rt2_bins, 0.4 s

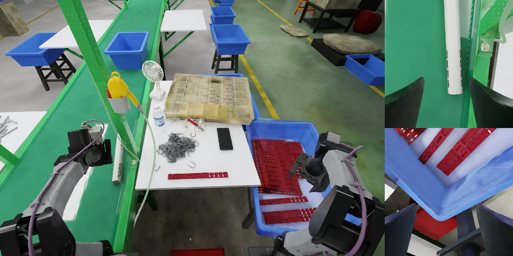R 240 -453 118, 19 -18 -97, -71 -70 -1, 78. L 367 383 147, 70 10 -70, 13 -99 -1, 58. Camera -94 0 816, 69 -1 -73, -3 -100 -1

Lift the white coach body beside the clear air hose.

0 121 114 94 135 134 93 28 143 131 104 130 122 134 110
